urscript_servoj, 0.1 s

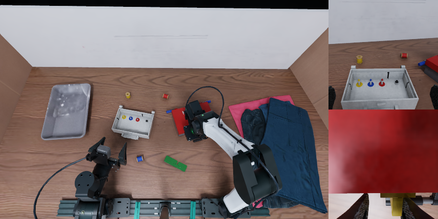R joints 22 103 65 -45 1 5, 316 -130 56, 13 4 -99, 27 -96 0, 28. L joints -2 2 3 -8 15 -1, 235 208 193, 96 -25 -11, -25 -97 5, 91. Camera 41 18 876, 45 -1 -89, 0 -100 1
servoj([0.3786, 1.7908, 1.1274, -0.7803, 0.0110, 0.0925]) # right
rq_move(175) # right
servoj([-0.0282, 0.0320, 0.0453, -0.1337, 0.2536, -0.0254]) # left
rq_move(0) # left

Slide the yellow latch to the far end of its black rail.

servoj([0.3909, 1.7727, 1.1169, -0.7826, 0.0093, 0.1062]) # right
rq_move(176) # right
